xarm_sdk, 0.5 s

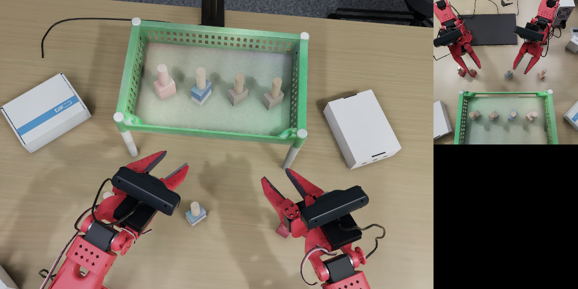R 211 -89 177, 85 38 -37, 42 -91 3, 34. L 222 79 187, 81 -38 -45, 46 89 8, 33. Camera 4 7 831, 36 1 -93, 6 -100 2
right.set_servo_cartesian([210.6, -88.9, 177.5, 175.4, -68.3, 29.3])
right.set_gripper_position(247)
left.set_servo_cartesian([221.8, 78.6, 186.9, 169.6, 62.9, 143.4])
left.set_gripper_position(246)

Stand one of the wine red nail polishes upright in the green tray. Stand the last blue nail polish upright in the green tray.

right.set_servo_cartesian([156.0, -130.6, 104.3, 175.2, -56.3, 25.1])
right.set_gripper_position(303)
left.set_servo_cartesian([172.4, 52.5, 114.4, 171.3, 57.5, 133.8])
left.set_gripper_position(299)
